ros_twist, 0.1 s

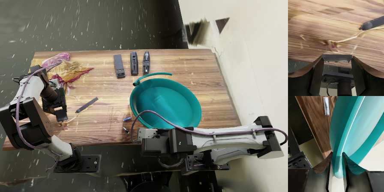R 96 -111 164, 56 10 -82, 82 -11 55, 15. L 242 416 85, 7 3 -100, 28 -96 -1, 51. Camera -124 14 876, 49 -3 -87, -2 -100 2

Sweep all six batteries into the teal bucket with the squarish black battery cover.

right_twist: {linear: {x: -0.147, y: 0.034, z: 0.034}, angular: {x: 0.06, y: 0.02, z: 0.29}}
right_gripper: {position: 0.000}
left_twist: {linear: {x: 0.000, y: 0.000, z: 0.000}, angular: {x: 0.00, y: 0.00, z: 0.00}}
left_gripper: {position: 0.011}
